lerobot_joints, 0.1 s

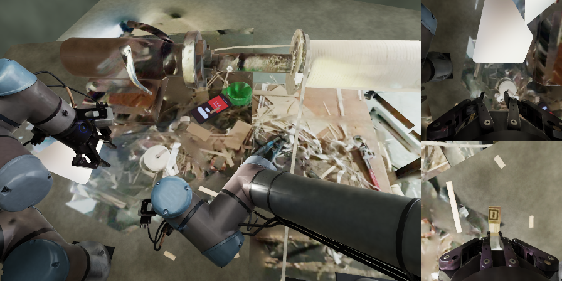R joints 147 -72 117 -144 -89 -7, 178 137 40, 7 14 -99, -91 42 0, 23. L joints 60 -122 134 -107 -98 61, 292 340 189, 0 -17 -98, 100 -2 0, 51. Camera 56 -22 759, 47 12 -87, 12 -99 -7
{"right_j1.pos": 147.4, "right_j2.pos": -71.6, "right_j3.pos": 117.2, "right_j4.pos": -144.1, "right_j5.pos": -88.5, "right_j6.pos": -7.3, "right_grip.pos": 26, "left_j1.pos": 60.0, "left_j2.pos": -121.6, "left_j3.pos": 133.9, "left_j4.pos": -107.2, "left_j5.pos": -98.3, "left_j6.pos": 61.5, "left_grip.pos": 59}

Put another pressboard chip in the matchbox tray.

{"right_j1.pos": 155.3, "right_j2.pos": -70.0, "right_j3.pos": 110.4, "right_j4.pos": -133.4, "right_j5.pos": -89.6, "right_j6.pos": -1.9, "right_grip.pos": 25, "left_j1.pos": 60.0, "left_j2.pos": -121.6, "left_j3.pos": 133.9, "left_j4.pos": -107.2, "left_j5.pos": -98.3, "left_j6.pos": 61.5, "left_grip.pos": 58}
